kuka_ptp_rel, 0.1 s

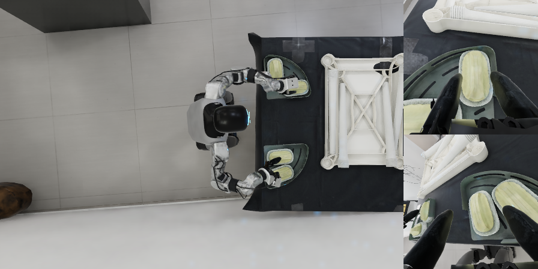R joints -7 -45 -42 -19 111 67 -34, 275 -247 122, 78 25 -57, -12 -84 -54, 77. L joints -48 28 -3 -4 -68 62 47, 395 139 84, 76 -2 -65, 2 -100 5, 46. Camera -5 -26 1987, -4 -2 -100, 99 -9 -4

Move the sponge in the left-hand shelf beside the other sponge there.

R: GRIP(78.0)
L: PTP_REL {A1 0.59, A2 -0.53, A3 2.09, A4 -3.46, A5 -4.35, A6 2.58, A7 5.20}
L: GRIP(77.7)
